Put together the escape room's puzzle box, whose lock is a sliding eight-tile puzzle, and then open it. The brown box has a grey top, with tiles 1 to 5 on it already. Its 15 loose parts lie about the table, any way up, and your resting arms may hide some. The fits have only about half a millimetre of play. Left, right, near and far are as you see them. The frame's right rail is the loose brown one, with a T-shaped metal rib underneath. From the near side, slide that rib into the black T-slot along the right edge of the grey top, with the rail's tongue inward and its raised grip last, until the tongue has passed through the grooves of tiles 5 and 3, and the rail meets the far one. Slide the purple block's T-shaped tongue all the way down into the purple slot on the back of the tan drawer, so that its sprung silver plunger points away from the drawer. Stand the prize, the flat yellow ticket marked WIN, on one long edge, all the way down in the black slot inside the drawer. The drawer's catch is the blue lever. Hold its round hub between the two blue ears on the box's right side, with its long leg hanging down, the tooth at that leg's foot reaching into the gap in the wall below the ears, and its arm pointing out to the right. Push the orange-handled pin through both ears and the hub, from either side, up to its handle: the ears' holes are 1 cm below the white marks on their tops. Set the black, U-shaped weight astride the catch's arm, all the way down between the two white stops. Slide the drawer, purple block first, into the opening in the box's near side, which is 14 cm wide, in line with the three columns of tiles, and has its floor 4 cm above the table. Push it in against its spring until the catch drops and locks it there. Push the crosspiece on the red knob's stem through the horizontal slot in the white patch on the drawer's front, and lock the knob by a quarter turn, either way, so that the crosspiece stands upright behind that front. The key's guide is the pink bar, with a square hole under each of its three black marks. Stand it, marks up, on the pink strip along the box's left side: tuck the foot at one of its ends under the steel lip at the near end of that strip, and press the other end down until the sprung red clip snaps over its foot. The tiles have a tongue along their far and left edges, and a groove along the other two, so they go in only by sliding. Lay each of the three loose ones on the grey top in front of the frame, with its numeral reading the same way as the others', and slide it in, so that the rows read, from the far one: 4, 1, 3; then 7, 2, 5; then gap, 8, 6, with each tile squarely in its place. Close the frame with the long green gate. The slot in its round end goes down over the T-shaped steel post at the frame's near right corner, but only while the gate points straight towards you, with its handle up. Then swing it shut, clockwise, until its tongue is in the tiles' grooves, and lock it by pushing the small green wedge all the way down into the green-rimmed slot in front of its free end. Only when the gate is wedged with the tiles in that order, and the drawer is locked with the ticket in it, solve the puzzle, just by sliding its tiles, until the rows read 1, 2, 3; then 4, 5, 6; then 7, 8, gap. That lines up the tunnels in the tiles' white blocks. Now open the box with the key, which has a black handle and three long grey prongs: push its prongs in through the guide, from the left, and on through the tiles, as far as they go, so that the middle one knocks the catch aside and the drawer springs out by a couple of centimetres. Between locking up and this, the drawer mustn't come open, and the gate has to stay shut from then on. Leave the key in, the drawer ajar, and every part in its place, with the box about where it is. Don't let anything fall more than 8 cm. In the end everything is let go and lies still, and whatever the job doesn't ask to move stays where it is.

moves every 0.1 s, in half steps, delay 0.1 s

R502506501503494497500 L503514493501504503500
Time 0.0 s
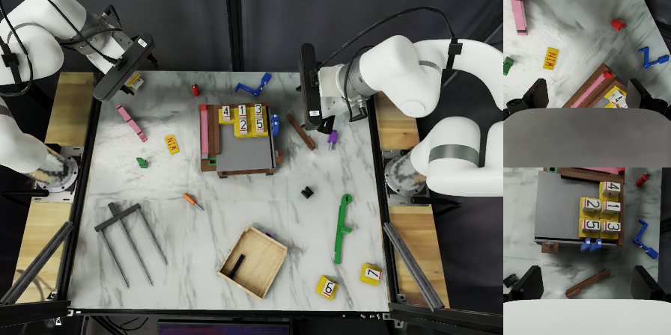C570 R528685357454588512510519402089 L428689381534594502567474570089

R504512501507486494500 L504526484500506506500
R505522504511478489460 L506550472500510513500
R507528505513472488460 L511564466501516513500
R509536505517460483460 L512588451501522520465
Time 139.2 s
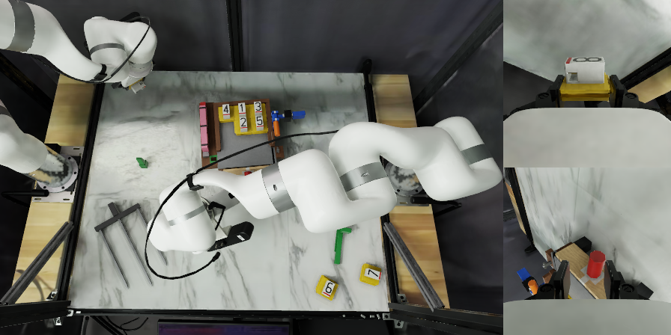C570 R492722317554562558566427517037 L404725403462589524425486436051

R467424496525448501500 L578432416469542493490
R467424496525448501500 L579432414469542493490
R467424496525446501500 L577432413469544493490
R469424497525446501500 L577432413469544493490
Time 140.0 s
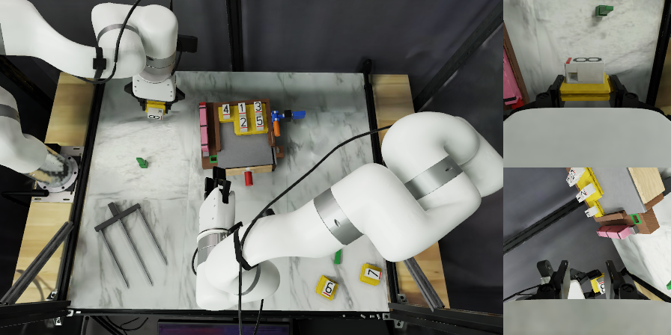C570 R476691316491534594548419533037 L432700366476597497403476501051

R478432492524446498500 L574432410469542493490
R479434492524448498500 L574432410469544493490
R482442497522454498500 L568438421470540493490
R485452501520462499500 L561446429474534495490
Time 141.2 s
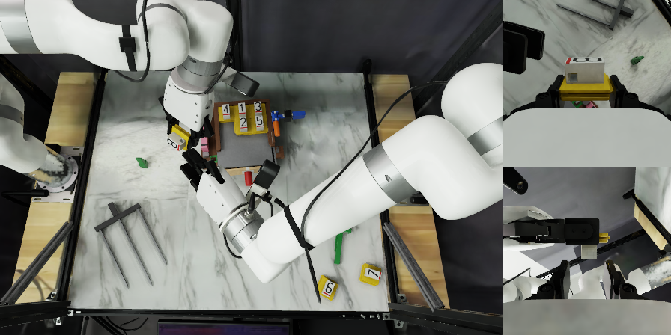C570 R462668318436508577526409532037 L458676332474591469420497560051

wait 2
R489502513
R479506526
R475506533
R475506531
R480502525
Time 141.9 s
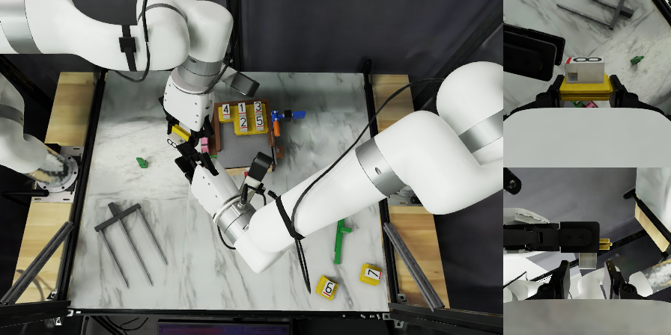C570 R459669322436508577526409532037 L458676332474591469420497560051

R487502519
R493500508499498502462
R497502503500500500462
R499502502500500500474
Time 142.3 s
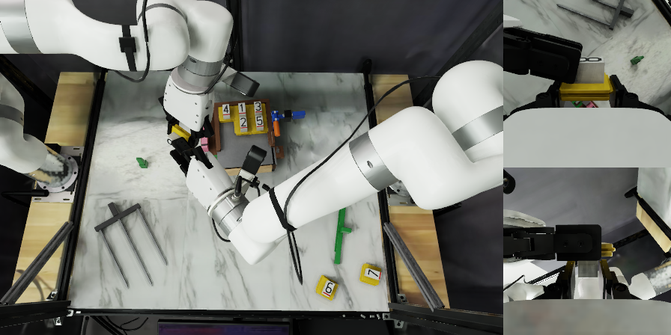C570 R456670326436508576527409532023 L458676332474591469420497560051

R499500502500500500481
R499500502500500500481
R499500502500500500481
L500498500500500500514
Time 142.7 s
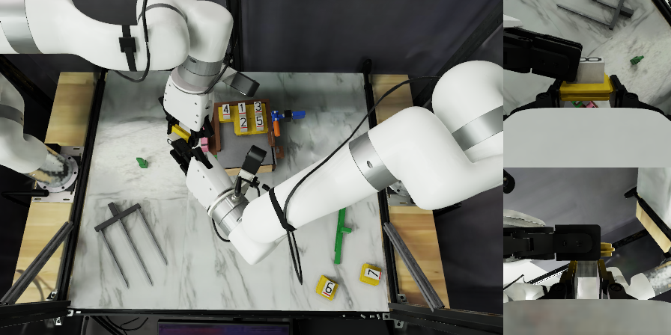C570 R456670326436508576527409532020 L458676332474591469420497560051

L500496500500500500512
L502494501500500500511
L501496503
R488498487494498504490 L504486506
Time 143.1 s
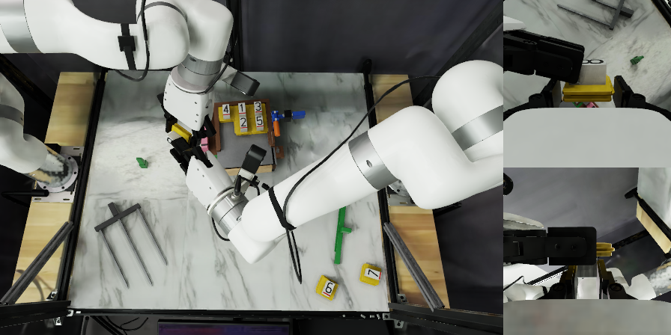C570 R455670326436508576527409532020 L458675332474591469420498560062

R477496475488496508490 L507474509
R460488459481494516490 L505460534504500495500
R447484448475492523490 L500452558510500491500
R455496443464494529490 L477466592522498482500
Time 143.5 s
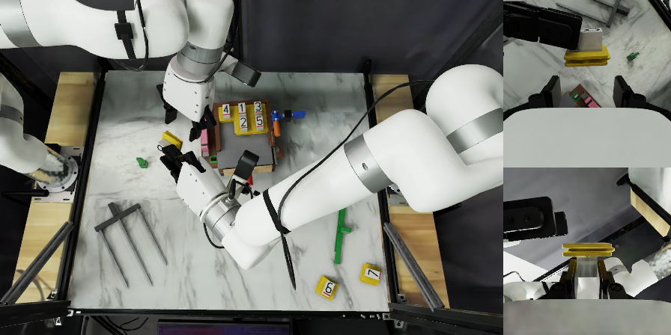C570 R451669322433510574532414540020 L458671335474592470420497560062

R467508441456496533490 L457486614529498474500
R520542469459504525490 L442494609528500476500
R571568499463512518490 L442500598527500480500
R597576521475514510490 L454502572518498485500
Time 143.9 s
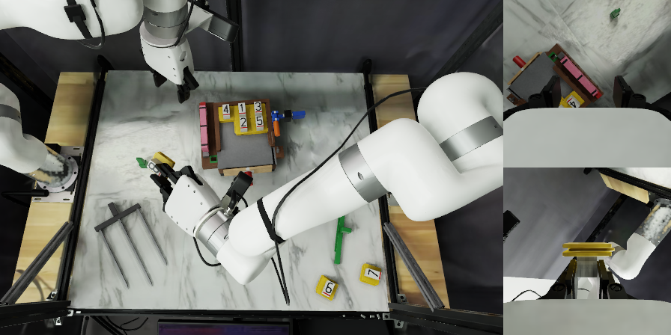C570 R449674312430518570550443565020 L451666360492599490420500560062

R603572532481514506490 L466504551512498492500
R606564542486514503490 L479504535508500495500
R607560544490514503490 L485502524506500496500
R608556547492516505490 L491502512
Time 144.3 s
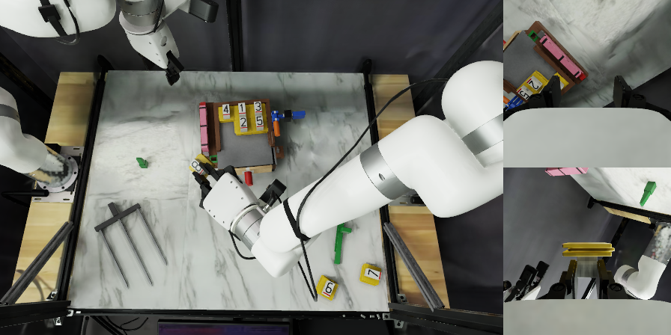C570 R470688319437524574561456566020 L446666370500600499420500559062

R608554549492516504490 L495502502
R606550554491522507490
R605546561491528514490
R580540553490538520490
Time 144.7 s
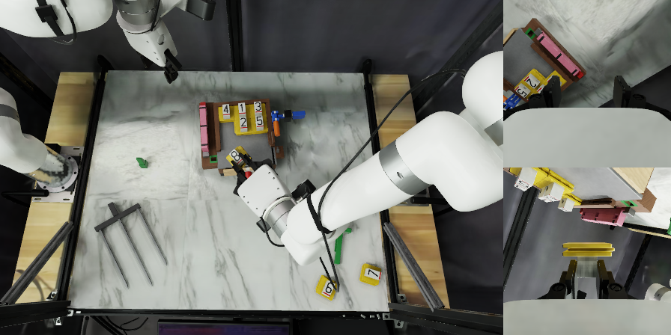C570 R492699330448526581574466558020 L445666371500600500420500559062

R557532547490546526490
R505526521491546529490
R471524504493548530490
R458528493492542527490
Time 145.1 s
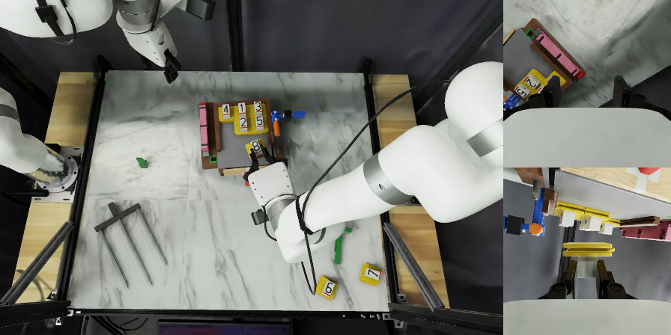C570 R501705338469525592592483536020 L445666371500600500420500559062

R461534490494534521490
R475534493498520512490
R485536494498510506490
R496528499
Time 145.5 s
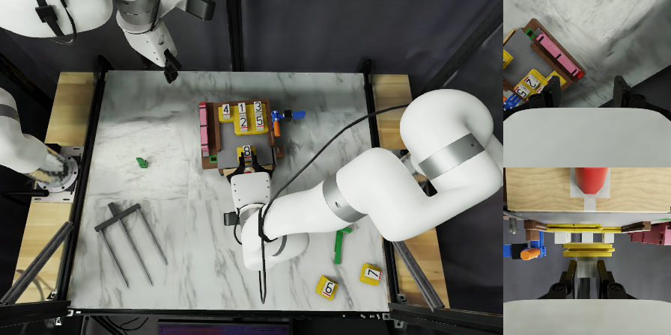C570 R495712337489525596599499511020 L445666371500600500420500559062

R497522501
R500514500
R500510500
R500506500
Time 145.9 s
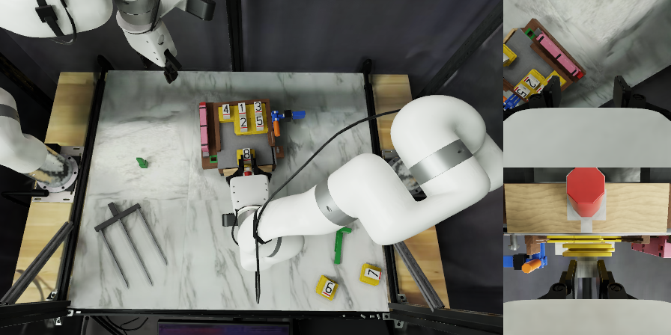C570 R494716337491525596600500510020 L445666371500600500420500559062

R500506500
hold
hold
hold
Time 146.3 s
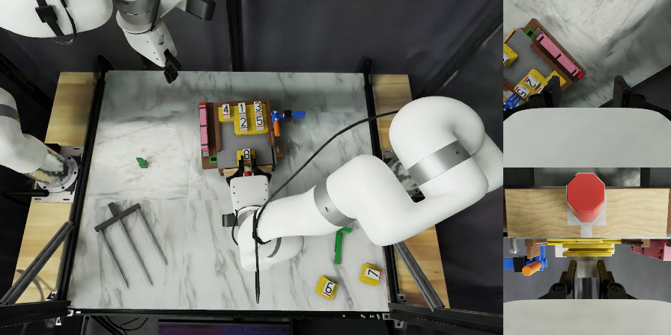C570 R494717337491525596600500510020 L445666371500600500420500559062

hold
R500486500502500501490
R501472498504500500490
R501466492516500502490
R500466487526498503490
R499496487519498501490
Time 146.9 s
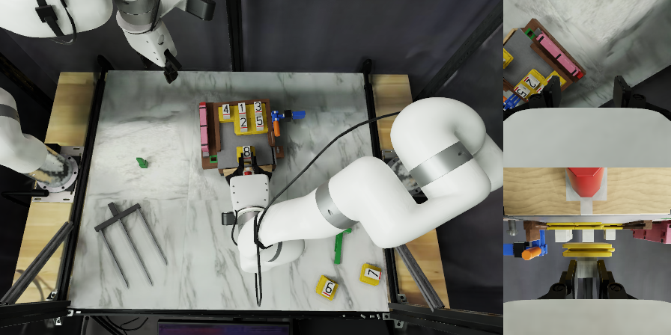C570 R494711337491517598600500509020 L445666371500600500420500559062

R500516489510500502490
R500520496
R499518497
R500512500
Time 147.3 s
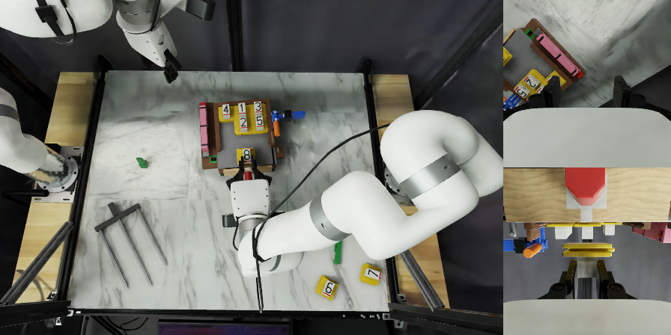C570 R494713335490509599600500510020 L445666371500600500420500559062

R500508500
R500506500
R500506500
R500504500
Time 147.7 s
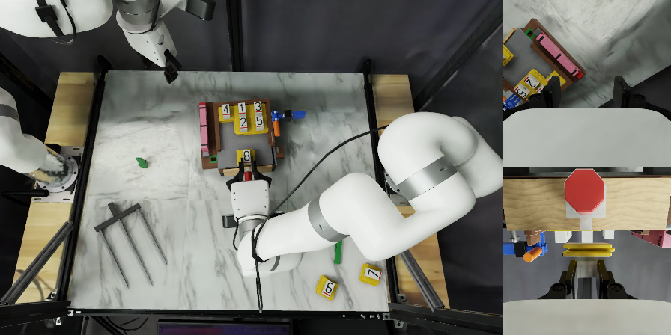C570 R494715335490509599600500510020 L445666371500600500420500559062

hold
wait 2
R496486499 L503498491497492503500
R492470499497500501490 L510496480495486507500
R470448493491498507490 L520492465491476512473
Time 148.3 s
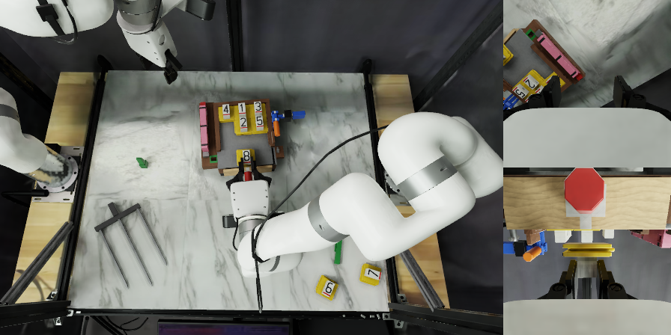C570 R494714335490509599600500510020 L444666370499600499418500557062

R451438488486496510490 L526490452488468515473
R430420482482496515490 L537488441486460516480
R416406479477494517490 L541484430482450519495
R411398480476494519490 L542484428481448523500
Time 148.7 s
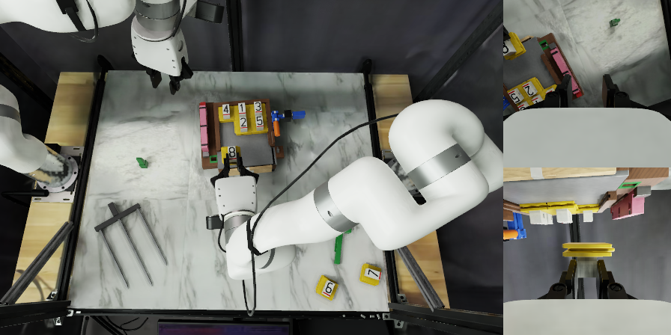C570 R485702333487518598599506512020 L449664360489599489406494535036

R413394480476496519490 L542484426481450523500
R422406481478496518490 L540486434483454522500
R429412484481496516490 L535488440486458520500
R448436489485496511490 L521506455491474512500
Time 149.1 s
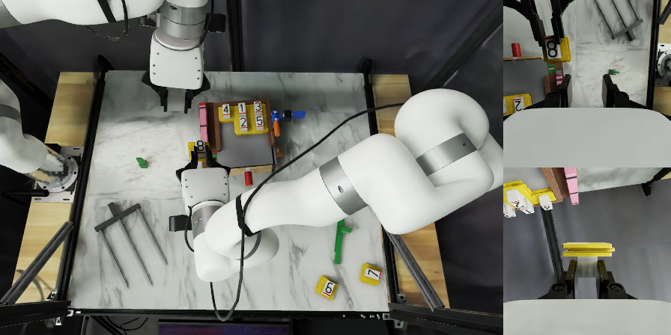C570 R466680328480533592597521514020 L457661342480592467403477494036

R462454492490498509490 L507522469496488505500
R477472493493498506490 L495526479497494503500
R482480496494498504490 L494524487
R492488499 L496512494
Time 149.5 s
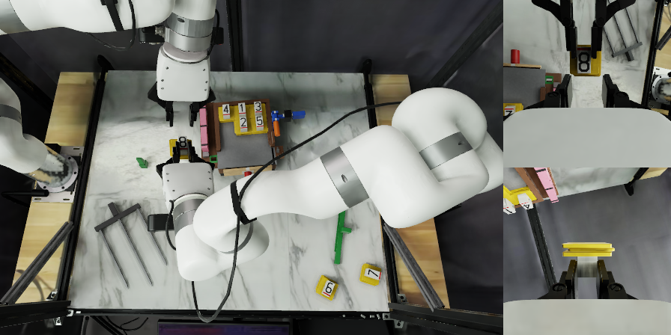C570 R459672327476538589595527514020 L459664337480590462405473486036

R498496499 L499504497
R500500500
hold
R500500500494498498490 L503486503
R502498501486496497490 L507472509
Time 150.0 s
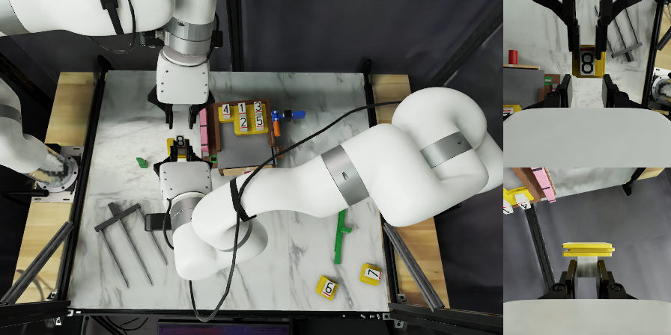C570 R458671327475539589595528514020 L458665336479590461405472486036

R502492505484496496490 L505490504
R502492505484496496490 L500516494
R501496503488496498490 L493524489
R501494503492498499490 L493520489
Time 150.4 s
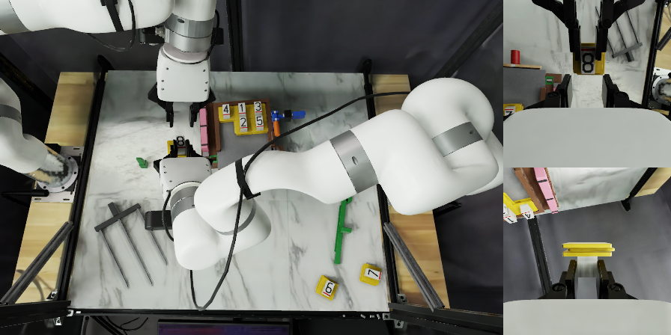C570 R458671327473550582595527514020 L459664336480590461405473486036

L496510494
L497504497
hold
hold
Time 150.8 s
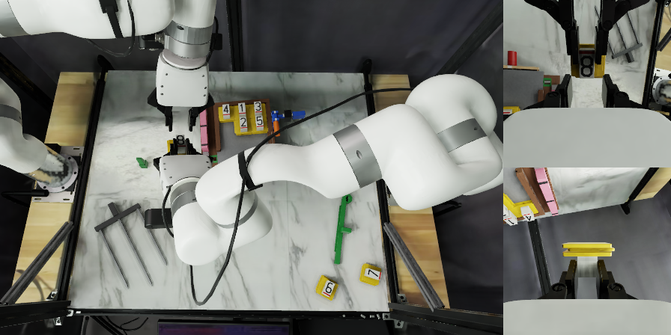C570 R458670327473552581595527514020 L458666335479590461405472486036

hold
L498516495
L494530487502502501500
L489538483
L489538483
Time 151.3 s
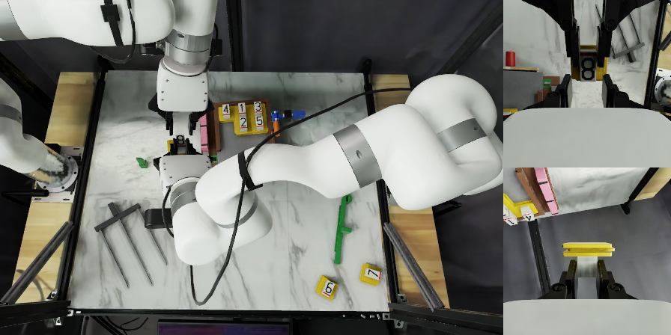C570 R458670327473552581595527514020 L458670334479590462405473486036

L490530488
L491522490
L496512494500500500463
L497506497500500500463
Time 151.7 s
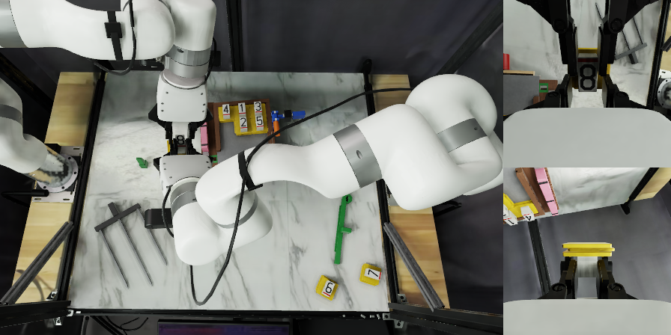C570 R458670327473552581595527514020 L456675331479590462405472486036

L498502499500500500475
L500500500500500500481
L500500500500500500481
L500500500500500500481
R501500498500500500514
R501500498500500500513
